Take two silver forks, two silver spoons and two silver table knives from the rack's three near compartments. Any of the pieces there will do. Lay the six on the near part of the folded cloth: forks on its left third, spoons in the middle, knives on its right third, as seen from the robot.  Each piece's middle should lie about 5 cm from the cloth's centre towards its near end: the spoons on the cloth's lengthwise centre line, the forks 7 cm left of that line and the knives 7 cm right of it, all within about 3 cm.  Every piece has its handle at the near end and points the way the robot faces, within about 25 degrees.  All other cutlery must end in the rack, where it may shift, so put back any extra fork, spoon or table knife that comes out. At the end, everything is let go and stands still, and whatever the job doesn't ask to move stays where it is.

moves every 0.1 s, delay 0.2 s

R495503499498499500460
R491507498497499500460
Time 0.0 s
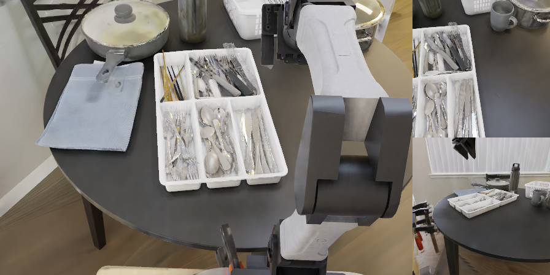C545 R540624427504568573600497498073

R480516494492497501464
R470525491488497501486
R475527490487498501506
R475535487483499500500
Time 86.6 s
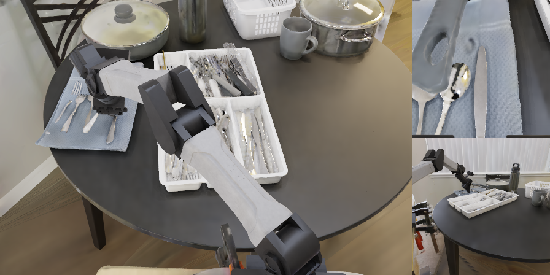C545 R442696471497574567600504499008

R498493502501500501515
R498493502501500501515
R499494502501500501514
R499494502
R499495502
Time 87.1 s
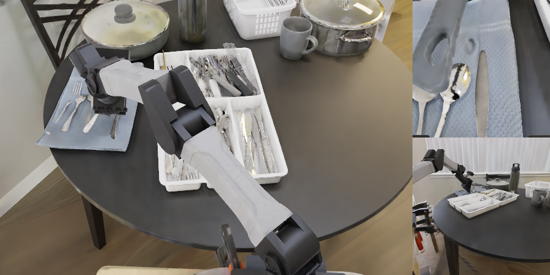C545 R442696471497574567600505500023

R499495502
R499495501
R500498500
R503487500500499500500
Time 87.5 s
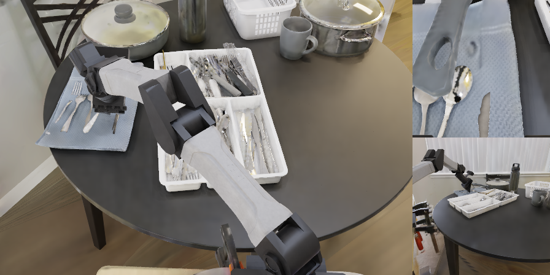C545 R441695471496574568600505500022

R505475502501499501500
R515466499499497498500
R525464496497495496500
R545471490493492493500
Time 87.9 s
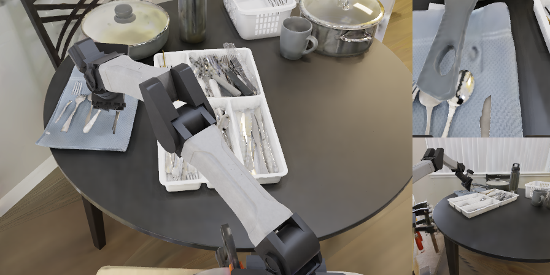C545 R441688472495572569600507500022

R560481485490491490500
R570495478488490491493
R569502476489489493493
R566509472491488496500
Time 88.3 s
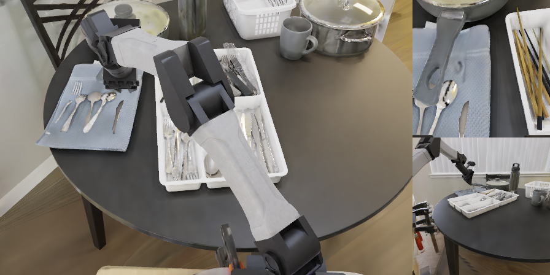C545 R458674469498576565600500503018

R559511475494488500500
R555513475498489502500
R553513477501490504500
R552513477504491505500
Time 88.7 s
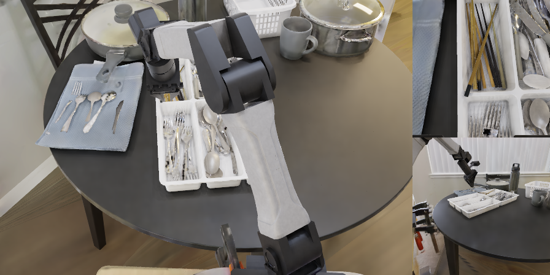C545 R483675458499583556600495508015

R551511478506492506500
R551510478509493506500
R551509478512493506500
R549510477513494505500
